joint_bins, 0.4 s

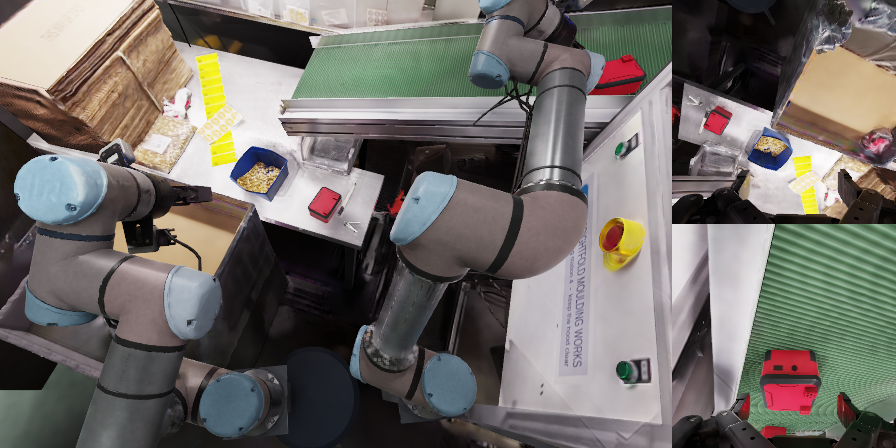R joints 64 -66 68 -121 -144 51, 617 -617 464, -11 -86 -50, 99 -8 -8, 88. L joints 72 -127 112 -103 -82 -16, 374 283 425, 49 -1 -87, 0 100 -1, 88. Camera 8 -3 998, 44 -2 -90, -8 -100 -2

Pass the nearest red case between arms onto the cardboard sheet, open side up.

122 131 129 117 131 120 255 128 128 128 128 128 128 255
